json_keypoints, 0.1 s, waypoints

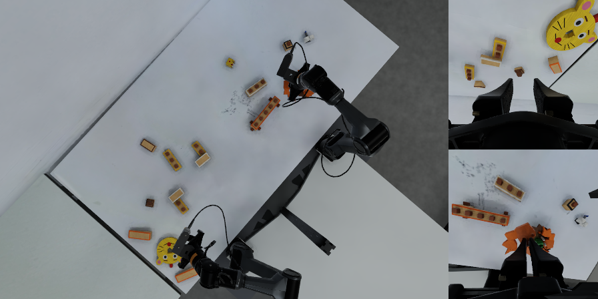R 287 -346 148, 13 -7 -99, 30 -95 11, 6. L 213 368 167, 55 11 -83, -19 98 0, 31. Camera 284 52 1340, 3 -3 -100, -75 -66 0
{"right": {"points": [271.5, -337.4, 267.0, 283.6, -333.5, 147.0, 291.2, -357.8, 149.7]}, "left": {"points": [146.6, 355.3, 266.3, 207.7, 393.5, 167.0, 217.4, 343.0, 166.9]}}

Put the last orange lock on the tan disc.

{"right": {"points": [267.5, -370.0, 251.7, 271.3, -365.3, 131.5, 276.3, -384.6, 132.5]}, "left": {"points": [146.6, 356.2, 265.9, 207.7, 394.3, 166.4, 217.5, 342.7, 166.5]}}
